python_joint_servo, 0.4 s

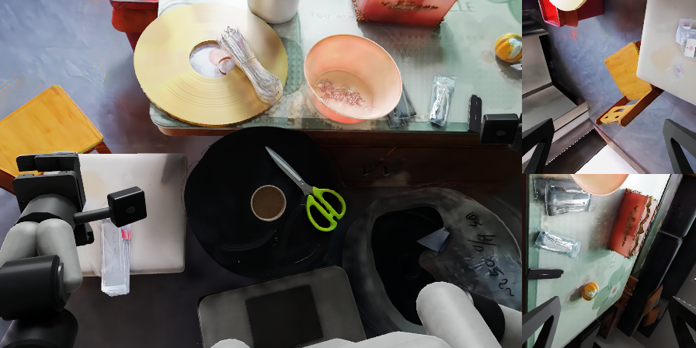R joints 40 76 109 -137 10 11 -81, 373 -370 288, 80 -15 -58, 59 16 79, 89. L joints 43 73 105 -140 13 11 -83, 368 361 226, 72 6 -69, -70 12 -71, 90. Camera 150 173 719, 34 -18 -92, -22 -97 11
right.servo_j([0.703, 1.323, 1.898, -2.398, 0.170, 0.200, -1.420])
right.gripper.move(0.089)
left.servo_j([0.759, 1.277, 1.834, -2.435, 0.233, 0.191, -1.445])
left.gripper.move(0.090)

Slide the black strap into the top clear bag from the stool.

right.servo_j([0.716, 1.384, 1.798, -2.401, 0.151, 0.559, -1.333])
left.servo_j([0.785, 1.330, 1.737, -2.437, 0.232, 0.463, -1.402])
left.gripper.move(0.089)
